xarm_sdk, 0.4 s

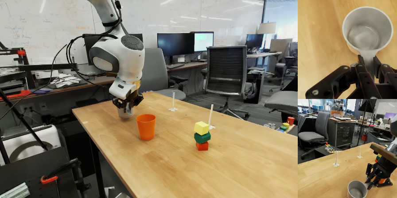R 476 306 74, 12 55 -82, 97 -23 -1, 20. Camera 198 -342 337, 50 81 -30, 84 -54 -5
arm.set_servo_cartesian([475.7, 305.7, 74.3, -179.5, -34.6, 76.7])
arm.set_gripper_position(189)

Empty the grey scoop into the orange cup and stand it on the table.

arm.set_servo_cartesian([475.2, 302.6, 65.5, -179.0, -34.2, 74.0])
arm.set_gripper_position(0)
